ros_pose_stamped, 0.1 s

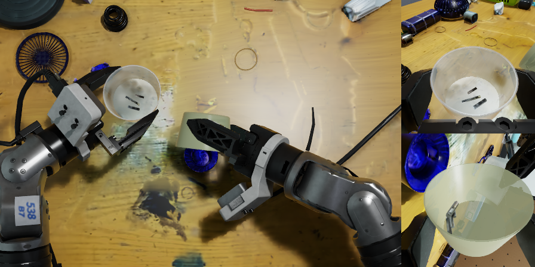R 253 -14 63, 51 75 -41, -1 49 87, 67. L 302 81 75, 57 -77 -30, -80 -60 1, 72. Camera 153 6 707, 14 -1 -99, -7 -100 0
right_pose: {position: {x: 0.2535, y: -0.0137, z: 0.0633}, orientation: {x: 0.128, y: 0.830, z: 0.490, w: 0.233}}
right_gripper: {position: 0.0667}
left_pose: {position: {x: 0.3025, y: 0.0810, z: 0.0747}, orientation: {x: 0.721, y: -0.360, z: 0.528, w: 0.269}}
left_gripper: {position: 0.0718}

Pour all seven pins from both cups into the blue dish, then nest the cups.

right_pose: {position: {x: 0.2497, y: -0.0113, z: 0.0632}, orientation: {x: 0.111, y: 0.827, z: 0.487, w: 0.259}}
right_gripper: {position: 0.0644}
left_pose: {position: {x: 0.3026, y: 0.0808, z: 0.0749}, orientation: {x: 0.721, y: -0.360, z: 0.527, w: 0.268}}
left_gripper: {position: 0.0697}
